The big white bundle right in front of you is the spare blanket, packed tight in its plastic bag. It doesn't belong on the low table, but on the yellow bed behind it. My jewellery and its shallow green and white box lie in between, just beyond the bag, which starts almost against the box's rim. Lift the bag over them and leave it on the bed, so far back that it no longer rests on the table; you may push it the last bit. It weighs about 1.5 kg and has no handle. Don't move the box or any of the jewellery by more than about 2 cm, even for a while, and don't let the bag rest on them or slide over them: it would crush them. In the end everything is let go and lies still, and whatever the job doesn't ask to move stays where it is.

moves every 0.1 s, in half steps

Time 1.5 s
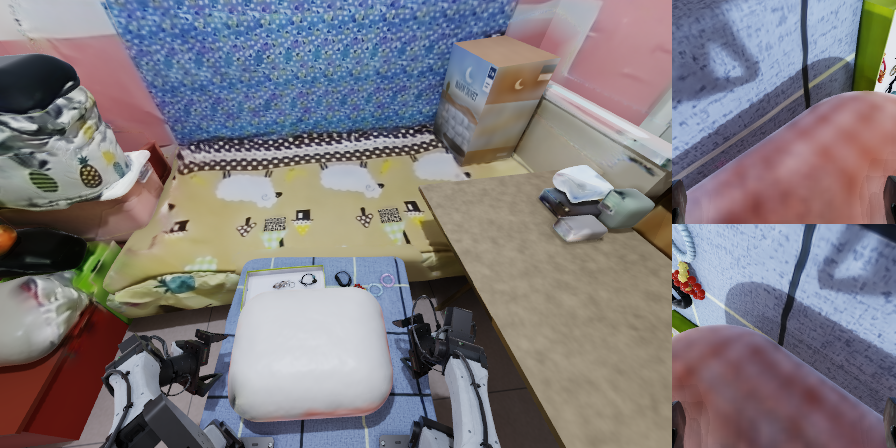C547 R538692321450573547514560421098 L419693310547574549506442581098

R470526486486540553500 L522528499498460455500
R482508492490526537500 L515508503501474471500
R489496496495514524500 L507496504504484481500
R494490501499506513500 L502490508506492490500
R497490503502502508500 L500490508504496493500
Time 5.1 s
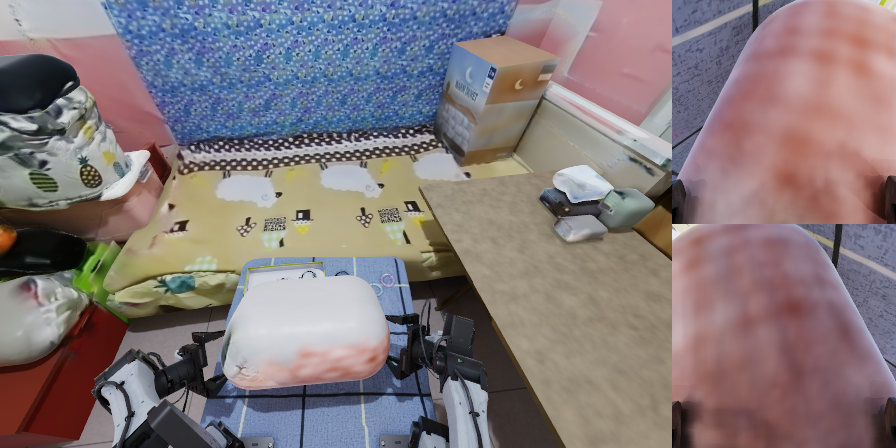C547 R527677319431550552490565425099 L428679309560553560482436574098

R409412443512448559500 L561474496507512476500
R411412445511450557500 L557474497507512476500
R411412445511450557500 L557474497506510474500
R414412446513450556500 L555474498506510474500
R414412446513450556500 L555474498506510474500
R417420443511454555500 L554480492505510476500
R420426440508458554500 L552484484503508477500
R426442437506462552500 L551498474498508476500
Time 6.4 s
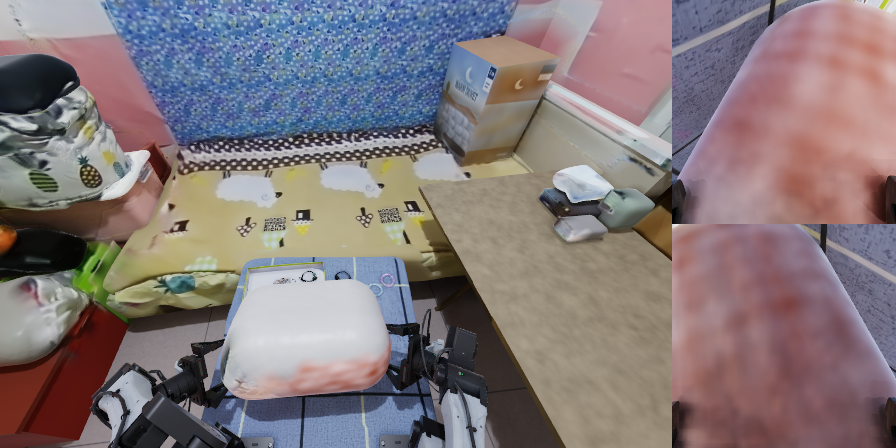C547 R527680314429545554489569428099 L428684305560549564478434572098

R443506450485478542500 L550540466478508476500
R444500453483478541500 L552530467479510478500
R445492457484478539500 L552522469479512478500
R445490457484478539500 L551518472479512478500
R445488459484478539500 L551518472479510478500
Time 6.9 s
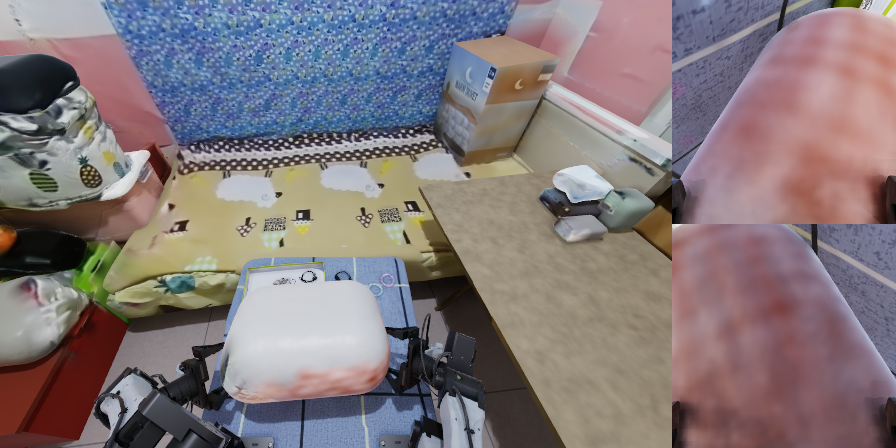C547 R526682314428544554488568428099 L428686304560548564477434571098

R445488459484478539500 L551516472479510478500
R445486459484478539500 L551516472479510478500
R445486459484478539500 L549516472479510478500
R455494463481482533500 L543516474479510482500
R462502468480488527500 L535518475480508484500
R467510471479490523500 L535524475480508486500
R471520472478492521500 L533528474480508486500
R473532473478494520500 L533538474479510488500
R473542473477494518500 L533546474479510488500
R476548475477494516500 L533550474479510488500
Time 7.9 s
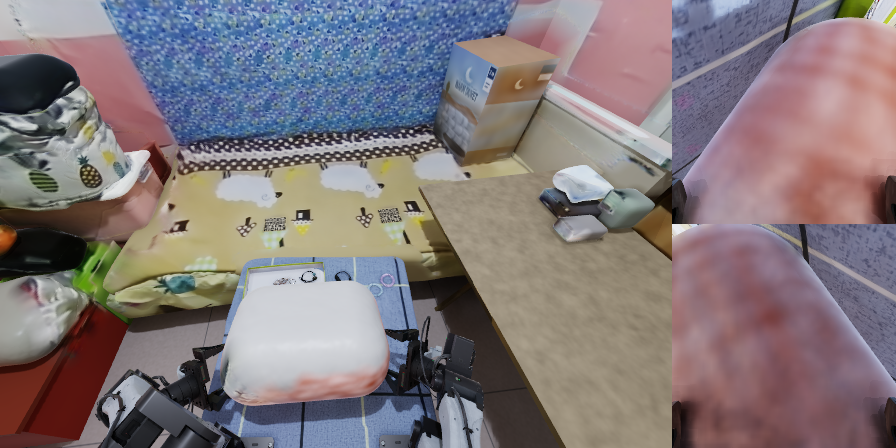C547 R526685313428544554486567427099 L427689304559549565477434571098

R478552476478494511500 L534552471479510488500
R482554475478496509500 L534550470477512491500
R484554477477496505500 L534550470477512491500
R491554479479498499500 L530548468476514495500
R496554482480498494500 L527546467477514497500
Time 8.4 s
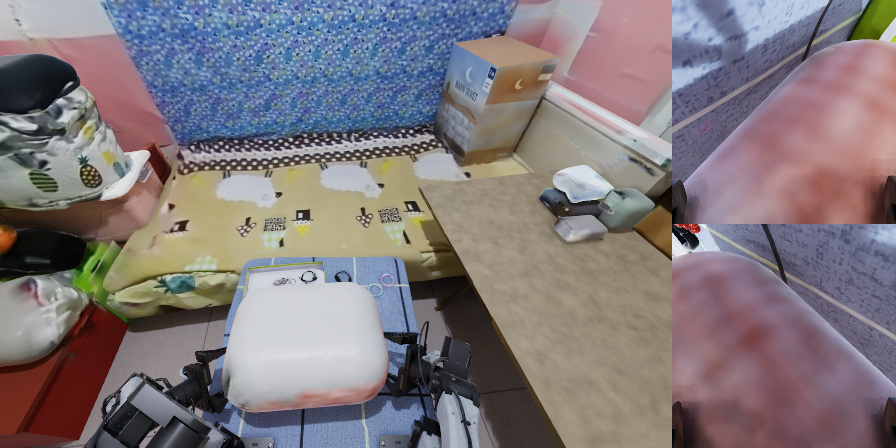C547 R527693313430548553486563424099 L426696304558552563479435573098

R509546488483500490500 L517534469475512498500
R520528497489500488500 L505518478480506494500
R533502511492504483500 L490500494481496498500
R545484525493508477500 L475486506483488506500
R546466539500508473500 L465476518490488517500
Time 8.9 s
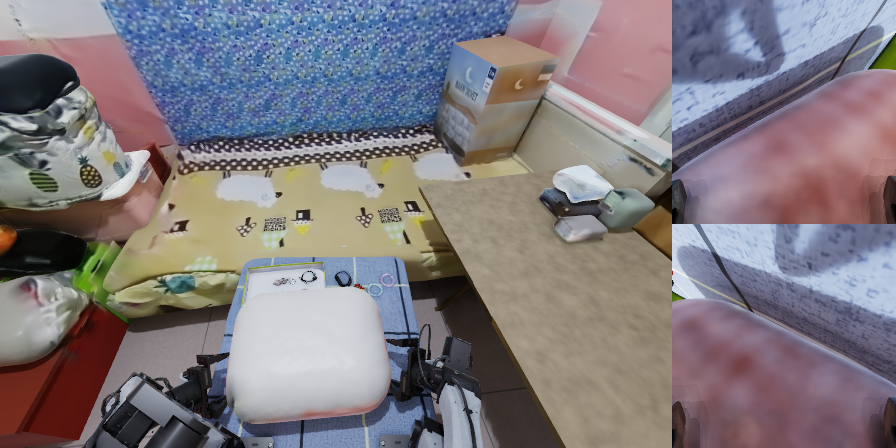C547 R530698312435558549488556418099 L426699301557559557480443579098

R538464540502506473500 L465470525495492524500
R524476525499504480500 L475480518496498517500
R516486515497504486500 L486490509494498510500
R510492508496502493500 L491498504493500506500
R508492508499502494500 L490498502496502507500
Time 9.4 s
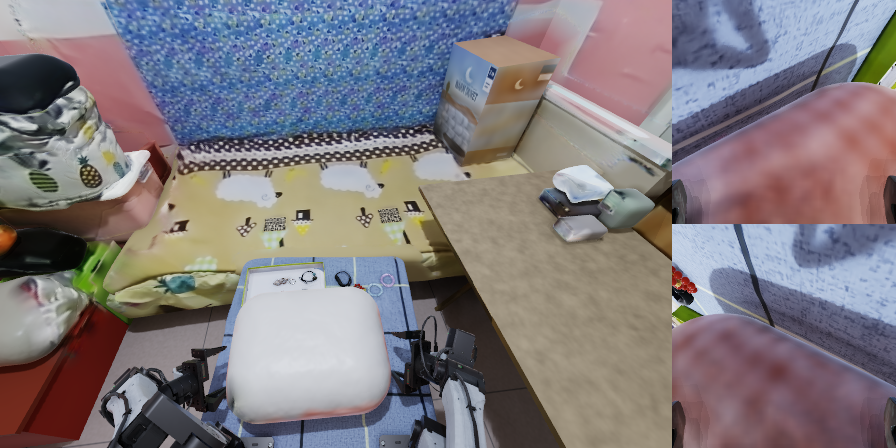C547 R535695315442563551490557418099 L422695304550563559480442579098

R507488511501500494500 L492498502496504507500
R507488511501500494500 L492498502497504507500
R504492507 L492498502497502507500
R503498503 L494498501
L496498501
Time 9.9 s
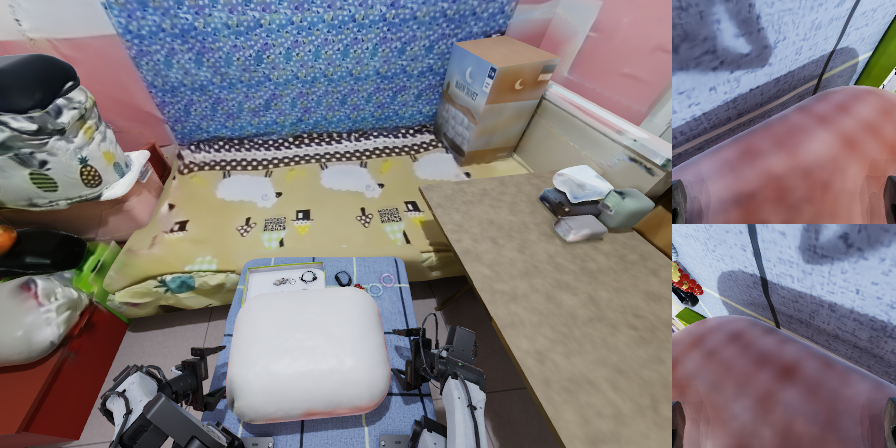C547 R535693316444565552492558419099 L421695304549566557483443580098

hold
hold
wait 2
R491516504500498508500 L503516503503504493500
R481532506501494514500 L505532505503506487500
R468542503499492523500 L517538504504508481500
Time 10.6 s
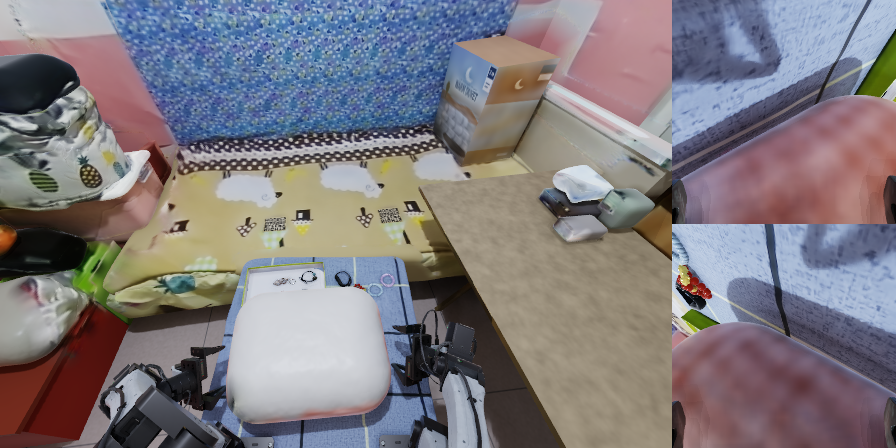C547 R536694320444563553492560420099 L420697305550566556483443581098

R454546488495490530500 L529534501507510476500
R449534483494490528500 L543526498507508476500
R446524482494492526500 L552520496507508478500
R438504471498484527500 L564512491506508482500
R429496459499478529500 L571510486502510483500
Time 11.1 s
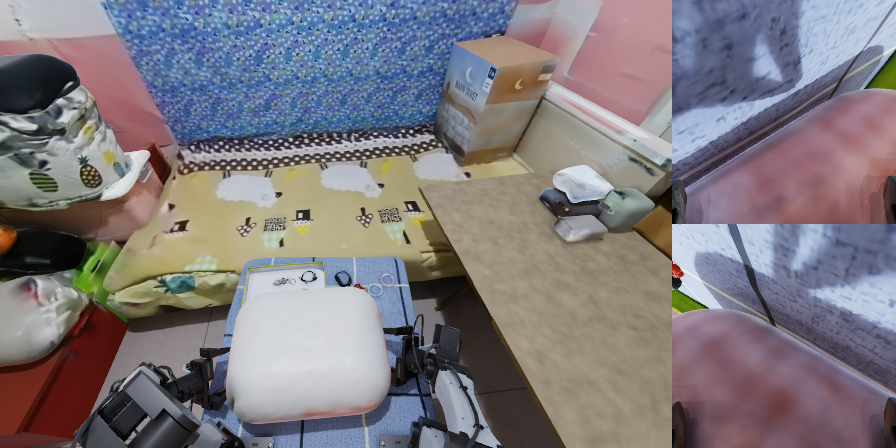C547 R528700320433556548491559420099 L425702306559560554484443581098

R427482451502472534500 L572504481501510479500
R416468439504464544500 L570498482502508475500
R417450441509458549500 L571488486506508472500
R415432444515456554500 L568478492512506471500
R414408448519454555500 L564458500516504470500
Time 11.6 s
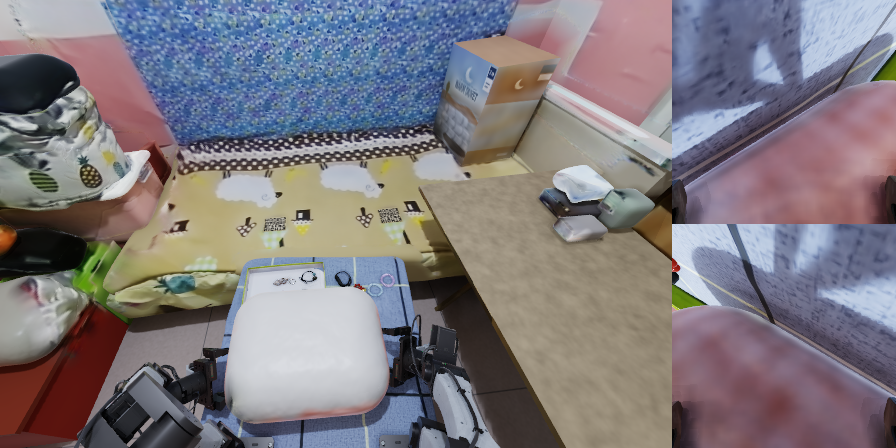C547 R526700320432555548491560420099 L426702306559560554484443580098

R413386450526450558500 L561440506522502470500
R415376452524452558500 L561428506522504470500
R415368454526450558500 L561424508523504468500
R416378456526452558500 L561438508523504468500
R416392458528452557500 L562450510525504467500
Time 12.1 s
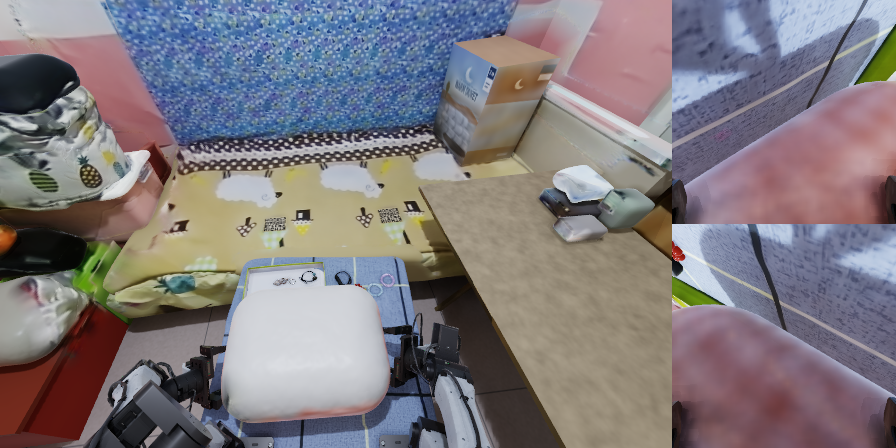C547 R526695319432556548491558419099 L426697305558561554484444581098

R416400458526452558500 L561458508523504468500
R416402456526450558500 L561458508523504468500
R416400458526450558500 L561458508523504468500
R416400458528452557500 L561458508523504468500
R416402458528452557500 L561458508523504468500
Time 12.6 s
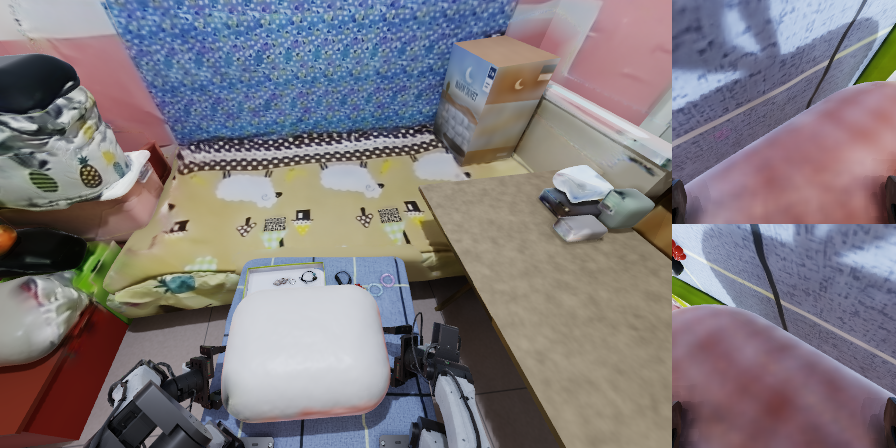C547 R526695319432556548491558419099 L426697305558561554484444581098

R414404456526452558500 L561458508523504468500
R413404454526450558500 L561460508523504468500
R406390448527444564500 L566452509525504465500
R398376442532438568500 L572446508524504462500
R398356442535438570500 L572430510524504462500
R395340438535436572500 L572418510526506463500
R397326438537436570500 L571408512526504463500
R397318438537436570500 L569404513526504461500
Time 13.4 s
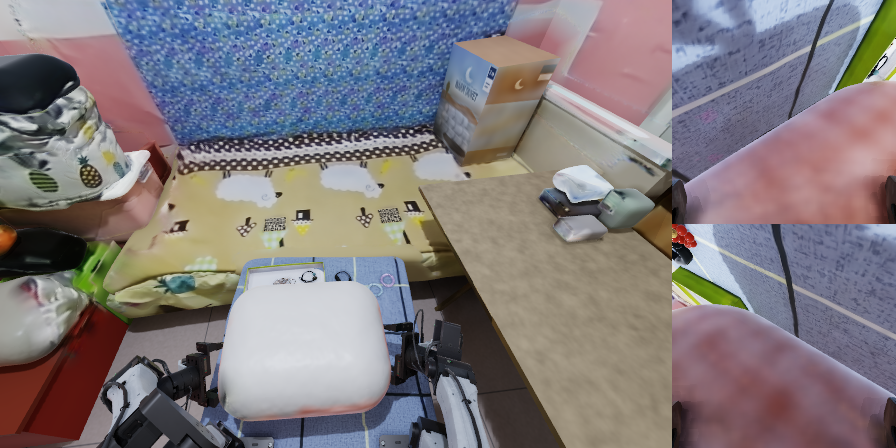C547 R526691319432555548490558419099 L426691306558561554484443581098

R397316438534436568500 L569402515525504459500
R400314439534436568500 L570400517523502458500
R397320446534436566500 L573398530526500455500
R396332450532436567500 L577394540528498450500
R392340461533436564500 L586388554532502443500
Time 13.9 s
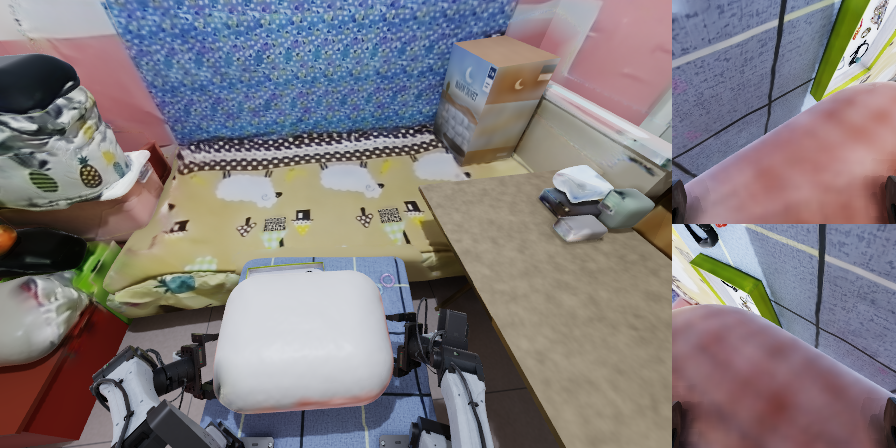C547 R526678321433555549490559420099 L426681309558560555484442580098

R388352469533434564500 L593382565535504438500
R380364481531430563500 L608378578538514432500
R377370492530428559500 L622368583538522425500
R371376509534424556500 L638366591542538423500
R365384519535422553500 L653364592544552422500
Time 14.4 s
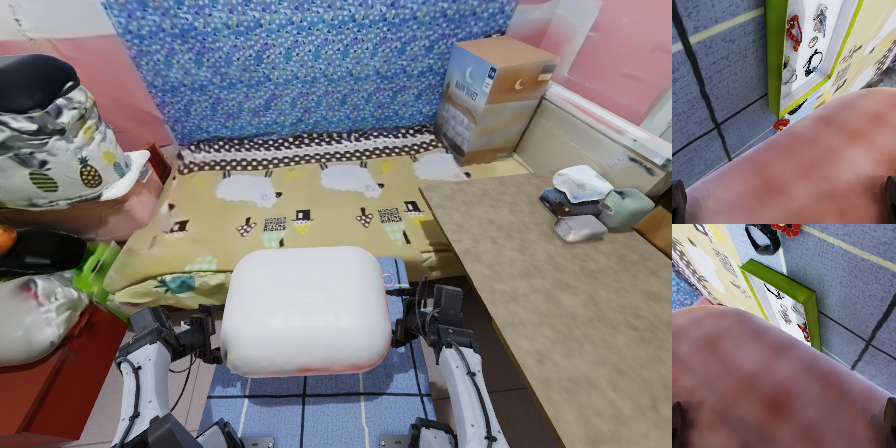C547 R527672339435551557489568427099 L427676329554557563486433573098

R357392531535418553500 L661370602544566422500
R350400535535416552500 L669376600542578425500
R342404543536412551500 L680380604541586429500
R335402549540410548500 L690380618546596434500
R329396552541408544500 L708382628547604436500
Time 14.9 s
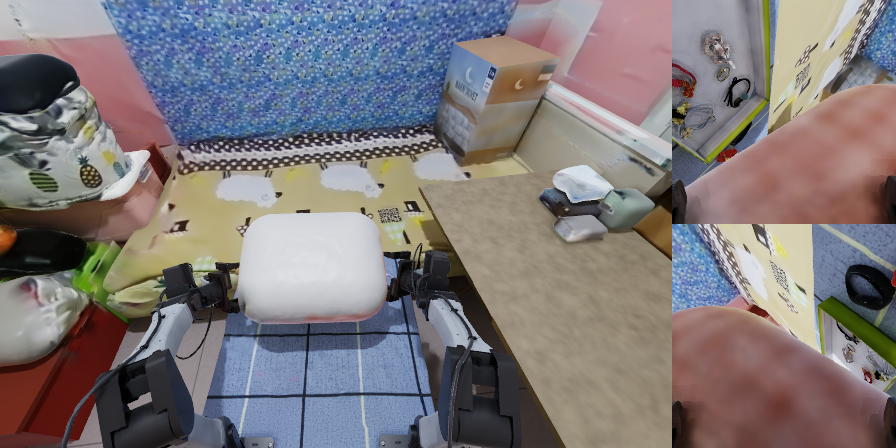C547 R529672372436539566487579440099 L428674362556546569487423562098

R311400542538402540500 L713382613547606444500
R298392541541402536500 L726384616547610448500
R276398527539394534500 L731380576543608455500
R259396521538392530500 L736376560542608459500
R249394517539392526500 L749376555541610464500
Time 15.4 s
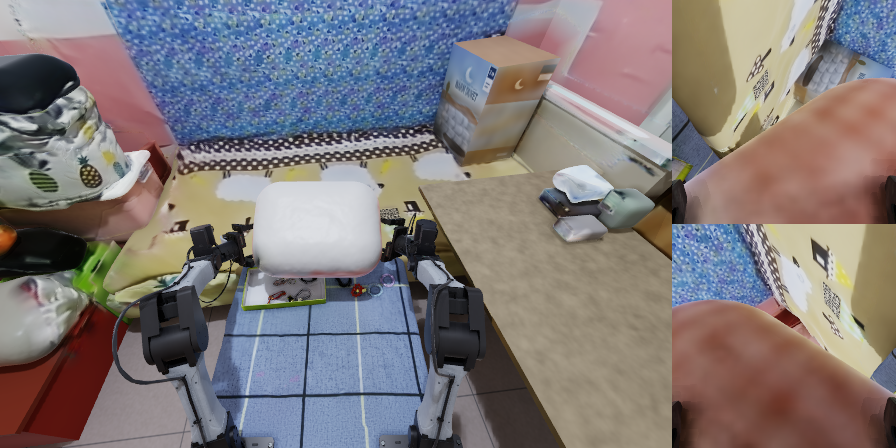C547 R529670408436526572484587454099 L429674404562532571488414549098

R242398502538392522500 L760380542540608468500
R233402492538394520500 L770386530538608471500
R230416477535396517500 L771400511535604475500
R227428465532400513500 L775412498532600480500
R228444452529406510500 L773430484529594483500
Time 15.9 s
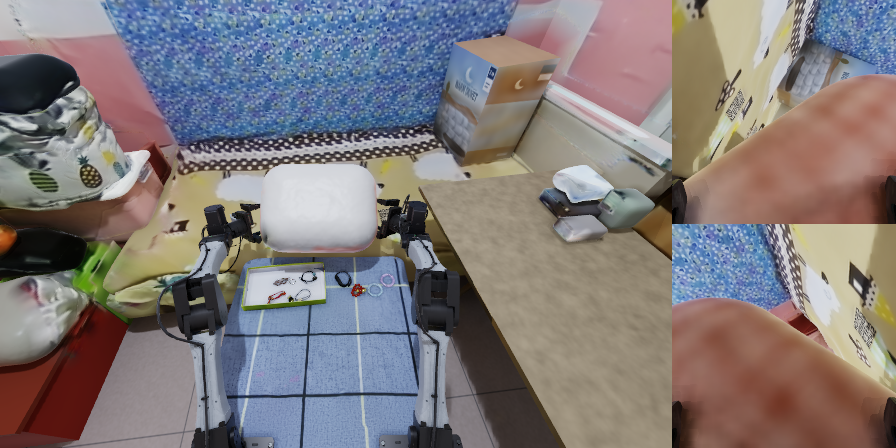C547 R529672432435519573483590461099 L428676428564525572488410542098

R229452446528410508500 L774440479529588485500
R230458435528416504500 L774450467526584488500
R231464431527420502500 L772454461524578490500
R231464429527426500500 L771454458525574492500
R231462431530428497500 L772454459527570494500
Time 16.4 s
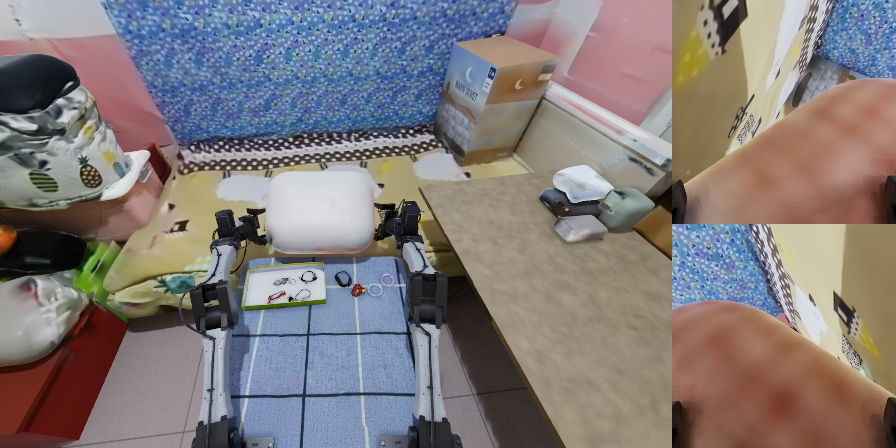C547 R529688442438523575484590460099 L428692438560528575488411543098

R231458429530430497500 L774450461530570495500
R229458431530430497500 L776450461527570494500
R227460430528430498500 L780454458525572494500
R225462428528428498500 L782456459523572493500
R220460425527426500500 L786456456523574493500
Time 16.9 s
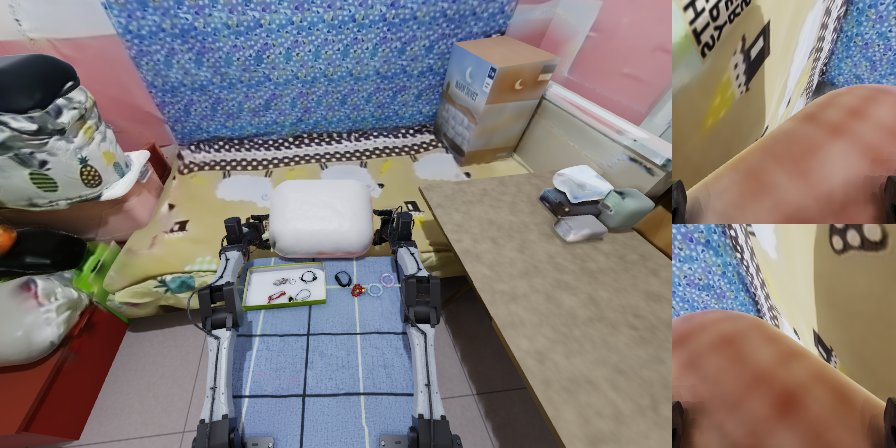C547 R530699446448528580487591460099 L427703442551531580489410542098

R216460424525422500500 L787456456523574493500
R222474425521424501500 L782466457519574492500
R228486426516426500500 L774478459515572492500
R234494424513426501500 L766484459512570491500
R239498427511426504500 L757484459510568491500
